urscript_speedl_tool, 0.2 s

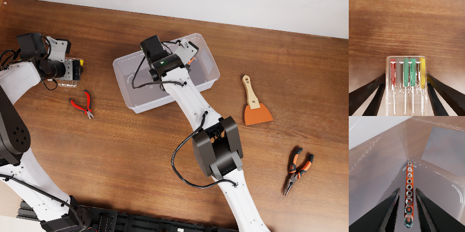R 27 719 395, 34 77 54, 78 9 -62, 32. L -377 735 390, 5 87 48, 100 0 -9, 75. Camera 750, 0 96 28, 100 0 0

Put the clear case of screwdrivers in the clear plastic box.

speedl(in_tool([-0.002, 0.000, 0.000, 0.00, 0.00, 0.00]), a=5) # right
rq_move(170) # right
speedl(in_tool([0.002, 0.001, -0.003, 0.00, 0.00, 0.00]), a=5) # left
rq_move(84) # left
